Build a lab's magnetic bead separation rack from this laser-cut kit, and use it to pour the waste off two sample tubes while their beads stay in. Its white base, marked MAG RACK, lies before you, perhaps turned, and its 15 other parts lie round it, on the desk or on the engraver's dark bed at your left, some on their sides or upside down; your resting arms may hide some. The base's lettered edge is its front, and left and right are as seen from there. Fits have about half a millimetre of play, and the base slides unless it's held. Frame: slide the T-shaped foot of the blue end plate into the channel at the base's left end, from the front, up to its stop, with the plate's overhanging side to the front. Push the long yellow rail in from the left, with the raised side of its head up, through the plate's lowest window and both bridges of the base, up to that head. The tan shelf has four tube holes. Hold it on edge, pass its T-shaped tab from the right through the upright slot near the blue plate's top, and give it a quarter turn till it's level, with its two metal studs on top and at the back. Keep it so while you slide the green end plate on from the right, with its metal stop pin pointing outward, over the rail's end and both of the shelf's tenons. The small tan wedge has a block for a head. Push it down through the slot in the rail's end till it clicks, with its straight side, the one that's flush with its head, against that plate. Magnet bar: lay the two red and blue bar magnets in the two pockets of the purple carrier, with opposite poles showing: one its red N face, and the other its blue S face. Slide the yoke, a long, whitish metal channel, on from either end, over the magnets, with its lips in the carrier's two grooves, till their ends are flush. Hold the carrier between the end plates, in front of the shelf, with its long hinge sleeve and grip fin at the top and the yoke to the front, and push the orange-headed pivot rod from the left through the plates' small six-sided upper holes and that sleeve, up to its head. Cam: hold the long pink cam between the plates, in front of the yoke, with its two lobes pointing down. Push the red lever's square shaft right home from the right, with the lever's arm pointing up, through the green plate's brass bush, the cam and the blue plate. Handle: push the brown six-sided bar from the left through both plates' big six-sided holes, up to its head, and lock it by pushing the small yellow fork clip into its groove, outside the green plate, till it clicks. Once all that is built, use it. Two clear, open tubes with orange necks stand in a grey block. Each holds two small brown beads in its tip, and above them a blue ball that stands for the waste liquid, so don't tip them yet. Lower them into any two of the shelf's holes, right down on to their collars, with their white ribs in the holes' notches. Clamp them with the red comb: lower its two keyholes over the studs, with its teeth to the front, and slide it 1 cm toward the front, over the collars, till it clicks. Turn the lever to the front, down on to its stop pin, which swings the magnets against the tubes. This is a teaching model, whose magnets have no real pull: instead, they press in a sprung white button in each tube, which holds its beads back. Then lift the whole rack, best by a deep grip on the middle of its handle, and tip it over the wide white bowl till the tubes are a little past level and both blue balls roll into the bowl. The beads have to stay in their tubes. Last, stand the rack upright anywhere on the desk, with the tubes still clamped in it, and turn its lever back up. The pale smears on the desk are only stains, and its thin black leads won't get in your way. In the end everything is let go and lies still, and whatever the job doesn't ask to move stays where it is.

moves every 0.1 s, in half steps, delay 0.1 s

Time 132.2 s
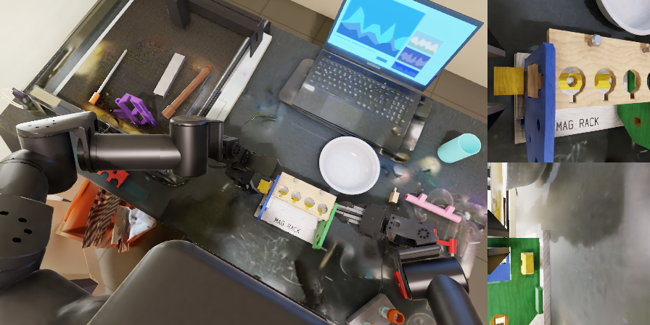C574 R563710278422550539455500411011e590631192 L513713296546586478456500410048e412634290

L504508498
L505508497
L505508497
L504508498
L504510498
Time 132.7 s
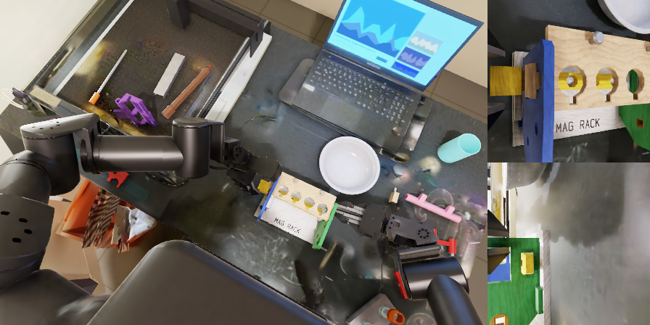C574 R563710278422550539455500411011e590631192 L514715296546586478456500410048e413635289

L505510497
L504510495
L504508495
L503508496
L504508498
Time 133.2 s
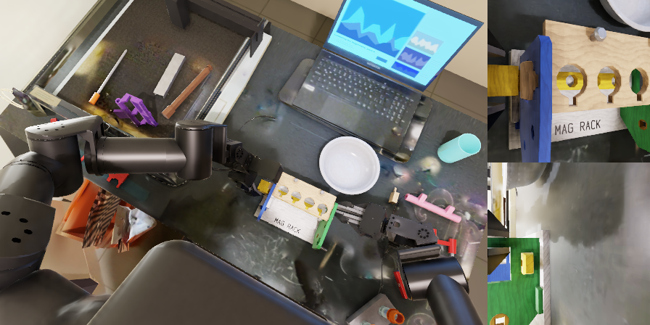C574 R563710278422550539455500411011e590631192 L514717295546586478456500410048e414636289

L504510498
L504506498
L501502497499502503460
L500502500501500502460
L501500502500500500464
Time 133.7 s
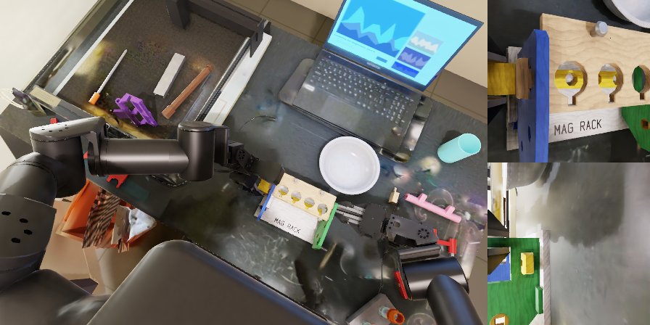C574 R563710278422550539455500411011e590631192 L515718294545587478456500410036e415636289

L501500502500500500469
L501500502500500500469
L501500502500500500469
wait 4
L503500501
hold
L506500499
L510500497
L512500496
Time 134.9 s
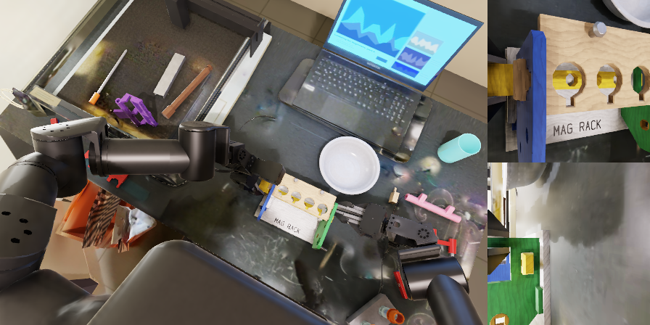C574 R563710278422550539455500411011e590631192 L516718294545587477456499410032e416636289

L508500498
L506500499
L505500497
L504500498
L504500498
L504500498
L504500498
L504500498
L504500498
R500500500498500501517 L504500498
R500500500498500501517 L504500498
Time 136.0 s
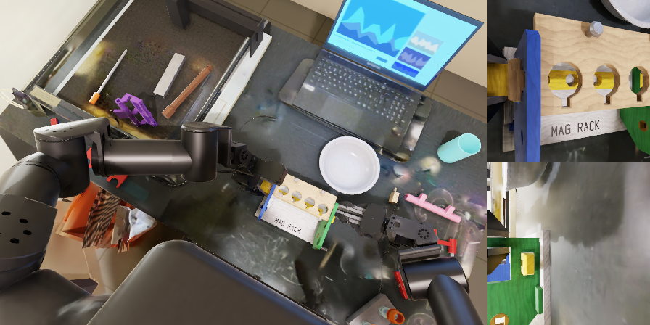C574 R564710278422550539455500411012e590631192 L517718294545587478456499410032e417637289

R500500500500500500514 L504500498
R504498503
R504498503
R504498503
R504498503
R504498503
R504498503
R503498501
hold
R519488492
R533478485
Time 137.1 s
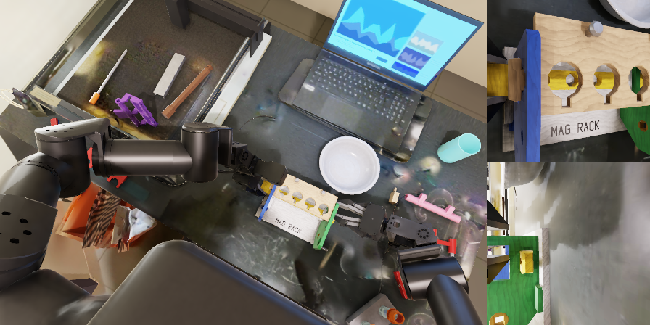C574 R564710277422550538456499410027e590630191 L517718294545587478456500410032e417637289

R559448482500500500506
R573422484500500500506
R581432495499508498505
R572456500498514496500
R546474498499510498500
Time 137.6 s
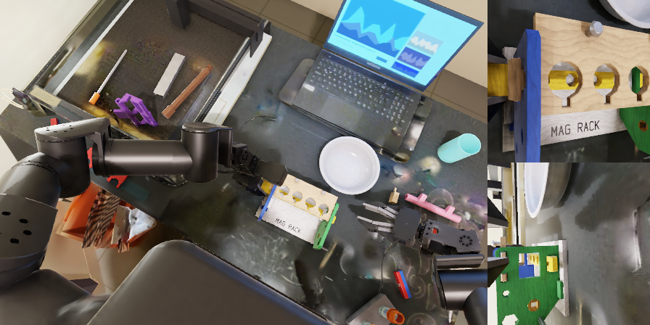C574 R580698274424551540452498412033e596623185 L517718294545587478456500410032e417637289

R535484502497520499500
R532492505495532498500
R531498499494536497500
R526502498492536498500
R521506498493536499500
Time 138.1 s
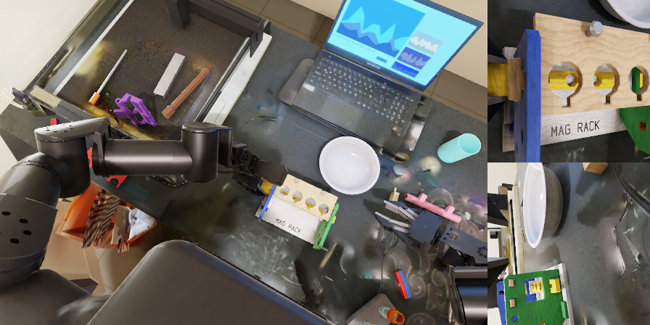C574 R590695275438554557431496428033e600617177 L517718294545587478456500410032e417637289

R520506499493536499500
R517508498492536498500
R516508500492536498500
R514512501493536499500
R514512501495536498500
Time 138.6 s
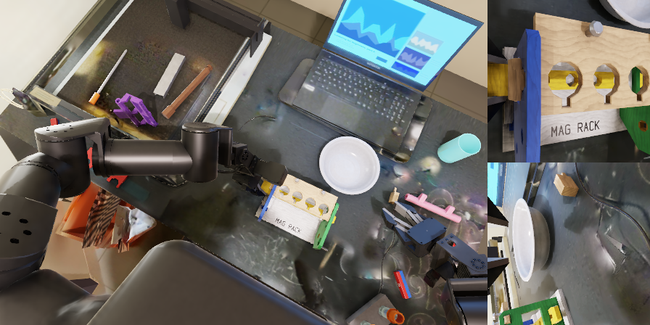C574 R596697276460559570412495454033e601612170 L517718294545587478456500410032e417637289

R514516501493536499500
R513516502493536499500
R514518506494536497500
R512520505493536499500
R511522508493536499500
